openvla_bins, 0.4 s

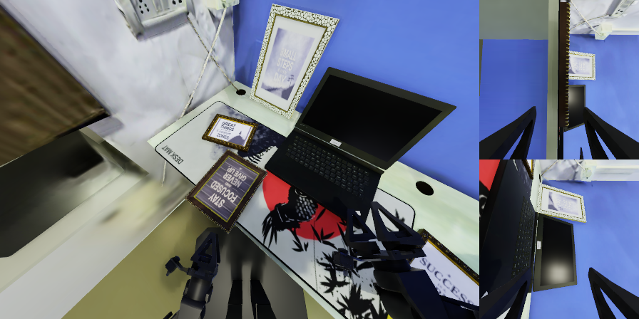R 293 121 338, -9 -86 50, -1 -50 -87, 73. L -79 235 430, 22 -84 49, 0 -51 -86, 59. Base. Camera 495, -1 -50 -86

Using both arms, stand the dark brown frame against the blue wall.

128 128 128 128 128 128 190 133 112 142 128 125 129 141 128 128 128
